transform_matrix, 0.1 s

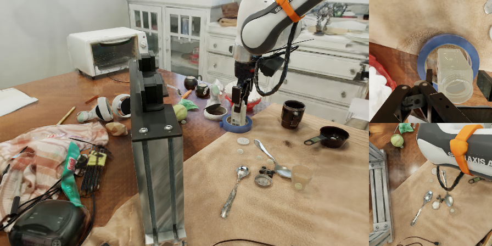R 611 -203 84, 0 -1 -100, 3 100 -1, 63. Camera 391 552 474, 44 -74 -51, -86 -51 0
matrix: -1.000 0.027 0.001 0.611 0.027 1.000 -0.006 -0.203 -0.001 -0.006 -1.000 0.084; gripper: 0.063

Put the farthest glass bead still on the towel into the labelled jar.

matrix: -0.999 0.039 0.000 0.613 0.039 0.999 -0.007 -0.203 0.000 -0.007 -1.000 0.107; gripper: 0.062
